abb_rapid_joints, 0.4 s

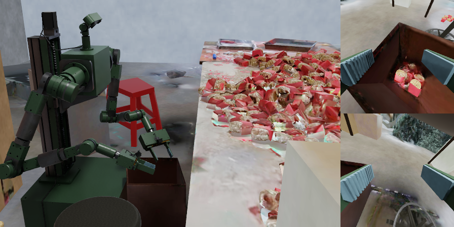R joints 69 -68 -83 -129 12 40 -7, 387 -393 -206, 93 1 -37, 13 -94 30, 86. L joints -83 -100 148 -106 15 59 -3, 398 -73 -310, 50 -61 -61, -77 -64 0, 86. Camera 610 -1712 537, -10 93 -34, 99 11 0
T_ROB_R: MoveAbsJ [69.1,-68.2,-82.8,-128.9,12.4,40.2,-7.0], vmax, fine, tool0;
T_ROB_R: g_MoveTo 86.0;
T_ROB_L: MoveAbsJ [-83.2,-100.1,148.1,-106.2,15.0,58.6,-3.5], vmax, fine, tool0;
T_ROB_L: g_MoveTo 86.0;

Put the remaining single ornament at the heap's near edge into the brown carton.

T_ROB_R: g_MoveTo 85.4;
T_ROB_L: MoveAbsJ [-85.7,-99.0,147.5,-115.9,12.7,68.4,-3.2], vmax, fine, tool0;
T_ROB_L: g_MoveTo 85.6;
